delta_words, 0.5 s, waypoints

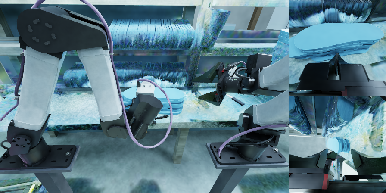R 224 300 507, -64 31 70, 47 88 4, 87. L 16 380 464, 19 18 97, 98 -4 -19, 0. Camera 407, 1 56 83, 100 -1 0

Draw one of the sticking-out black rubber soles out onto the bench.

R right 0 tipaway 0 L left 8 down 7 near 9 tipnear 1 tipleft 2
